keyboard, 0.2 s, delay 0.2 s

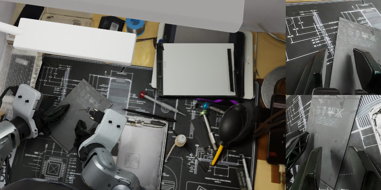R -124 786 147, -26 73 63, 75 57 -35, 34. L -192 795 205, 58 54 61, 80 -24 -55, 35. Camera 819, 0 96 27, 100 0 0

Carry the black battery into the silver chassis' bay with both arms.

R> a3 r1 w3 q1 x1 L> d4 s3 x1
